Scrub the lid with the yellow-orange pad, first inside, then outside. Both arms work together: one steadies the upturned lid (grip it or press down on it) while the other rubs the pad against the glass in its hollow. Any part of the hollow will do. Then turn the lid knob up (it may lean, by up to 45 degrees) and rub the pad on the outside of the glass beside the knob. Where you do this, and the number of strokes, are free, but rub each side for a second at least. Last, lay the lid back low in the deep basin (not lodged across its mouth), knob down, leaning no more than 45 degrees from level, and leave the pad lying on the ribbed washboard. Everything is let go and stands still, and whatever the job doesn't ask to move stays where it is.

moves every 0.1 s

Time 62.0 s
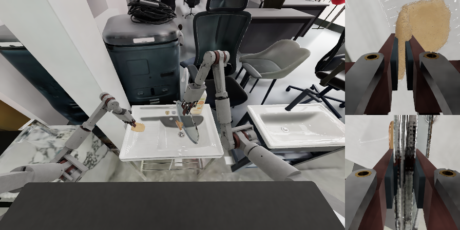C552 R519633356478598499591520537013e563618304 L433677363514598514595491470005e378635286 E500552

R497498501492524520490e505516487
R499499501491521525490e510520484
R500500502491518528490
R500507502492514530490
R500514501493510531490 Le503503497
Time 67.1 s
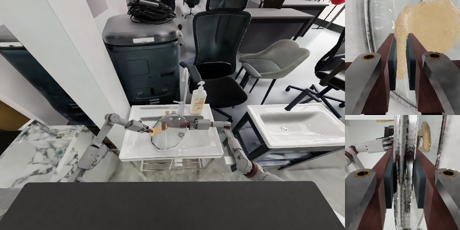C552 R515677364400507500507600499014e583639284 L461695361559578518580440498008e394649264 E500552

L483513495
L478517499
L481515503
L486511506
L497502507
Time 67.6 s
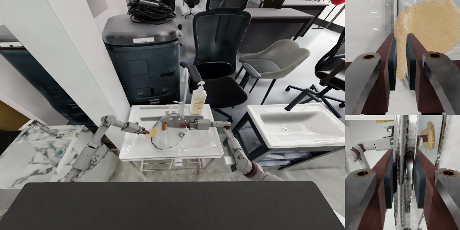C552 R515677364400507500507600499014e583639284 L454701362560578517579439497008e390648262 E500552

L507495507
L516489504
L522484500
L520487495
L515492492
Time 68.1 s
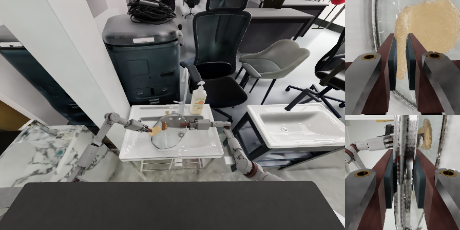C552 R515677364400507500507600499014e583639284 L460696363558579518581441498008e393648265 E500552

L507497494
L502499498
L501501499
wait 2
L494496498
L487492497
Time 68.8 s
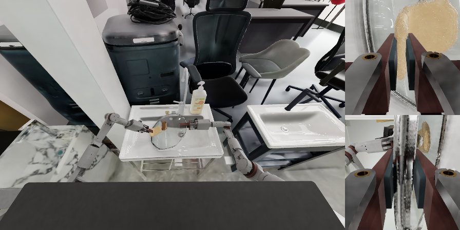C552 R515677364400507500507600499014e583639284 L461694361559579517580440498007e394649264 E500552

R500492498 L478486497501501503493
R500483496 L471482497501502505495
R500474494 L469481502502506512495
R501467493500500499490 L467481505503509518495
R502461493501500493490 L469479507505510521495
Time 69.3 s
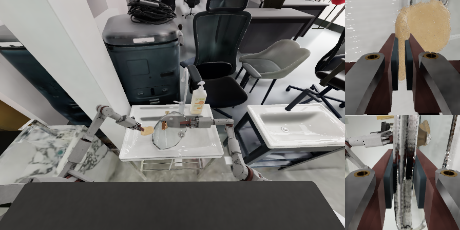C552 R515665360401511499511599499014e577641278 L445685360542590514590459487005e384644272 E500552

R504456493501500489490 L468479507505511524495
R505455495501501483490 L473481507504511521496
R505455496500501477490 L477484507503509517496
R503458498501501471490e504491520 L486490504502505510496
R502461501501502467490e508484533 L494494503502503505496
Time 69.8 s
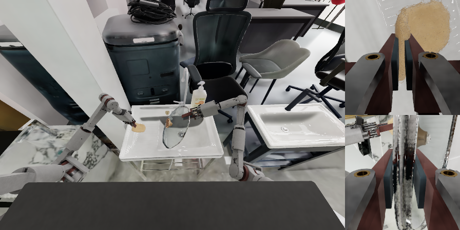C552 R517644357411546499546589497014e573640279 L433677363516598514595488472005e379636284 E500552

R503468501504499466490 L497498501
R502472501505497467490
R501482501507491468490
R501490501509486470490
R502496501509483473490
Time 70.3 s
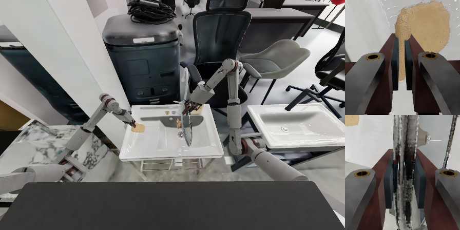C552 R518634356460592498590540518014e574623303 L433677363514598515595491470005e379636284 E500552

R501499501509480475490
R502499500509476481490
R502498500508472487490
R503499500506470492490
R504499500504467495490
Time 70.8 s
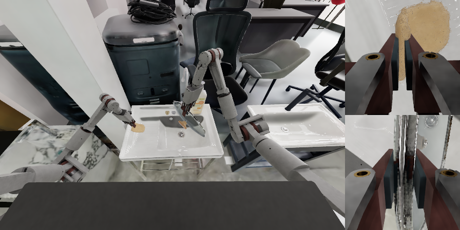C552 R519634355487599499572510569014e575613312 L432677363514598515595491470005e379636285 E500552

R505499500504467495490
R505499501505467496490 L500500501
R504500500505467497490 L502502502499505500496
R504500499505467498490e505500501 L504504503498509501496
R503500499506467500490e505505498 L505506506498513502496
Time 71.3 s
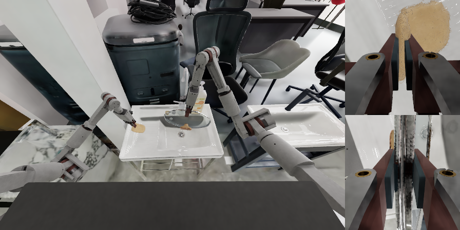C552 R521634354492600501512500599013e581610315 L433678364514598512592491461005e379634287 E500552

R500501497506468502490 L507508508498516502496
R501502497507467502490 L506509508497516502496
R502502498507467502490 L506508508497517501496
R508510497509472505490e523521486 L507508509497517502496
R514517497512477508490e532534475 L507508508497517502496
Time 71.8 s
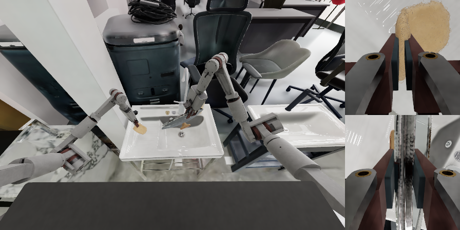C552 R522637352482598510453483586013e592617310 L436684368513599501574491433004e380627297 E500552

R522529495514483513490 L507507508498517502496
R530537496516487517490 L506508509498516502496
R532544496512491514490 L507508508497517502496
R528547497509493511490 L507508508497517502496
R520548500505495508490 L508508509498517502496
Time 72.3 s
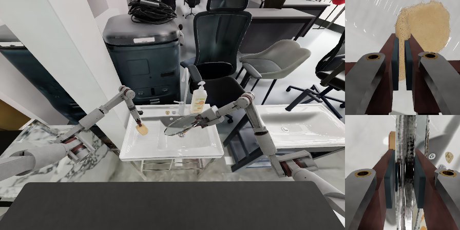C552 R534656352455586525443451566014e620637282 L440688371509599493550489414004e385621305 E500552

R515550501501496505490 L507508508498517502496
R511550503501495504490 L507508508497517501496
R510550503501495504490 L507508508497516502496
R508539502500497503490 L506505507498512502496
R506528501499498502490 L505504505499509501496
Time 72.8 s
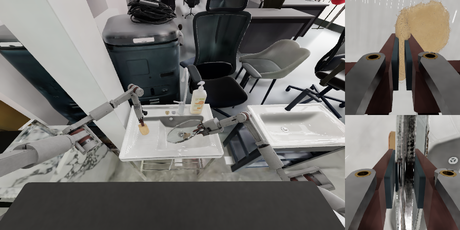C552 R540683353446581522441445560014e628643265 L443693375503599486521486403004e394613313 E500552

R503512501 L502502502499505500496
R501502500
R500498501
R500498501
R499498501
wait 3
R500504500 L500503500
R500509499 L501506500
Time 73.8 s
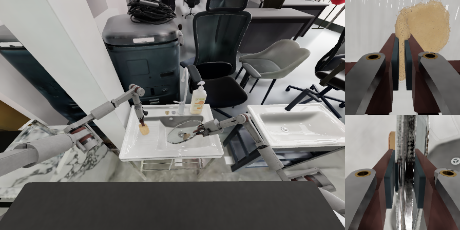C552 R540685353445581521442444559014e629643263 L444694376503599485518485403004e395612314 E500552

R501515497499499501490 L500511500
R500520496498498502490 L500514500
R500521496498498502490 L500514499
R501521496498499501490 L500513499
R501521496498499501490 L500511500
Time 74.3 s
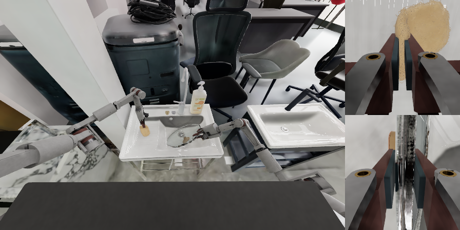C552 R541696351442580518442444559014e628644261 L444700376503599485518485403004e397613314 E500552

R500520496498498502490 L500509500
R501517496497499501490 L500509499
R503515495496500500490 L500509499
R504511495495502499514 L500507500500500500509
R505509494494502499500 L500505499
